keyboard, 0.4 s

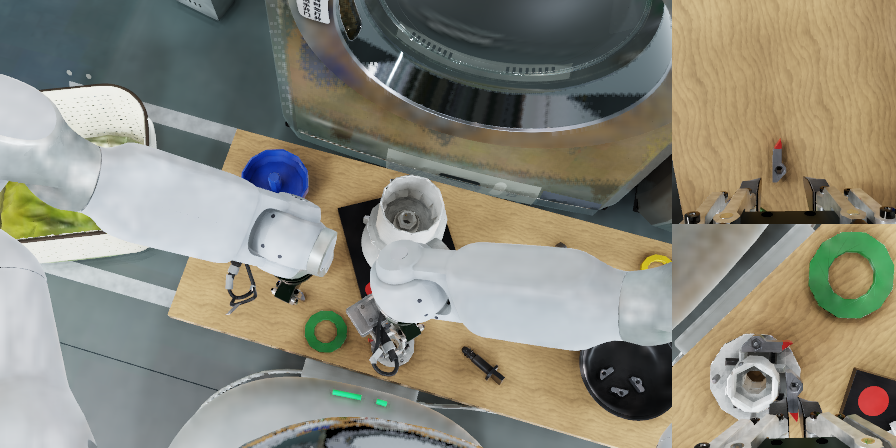R 91 1099 202, 0 100 1, -54 0 84, 7. L -61 1090 259, 0 100 1, 42 -1 91, 31. Camera 1264, 0 95 32, 100 0 0

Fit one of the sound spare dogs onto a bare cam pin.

R> s1 z15
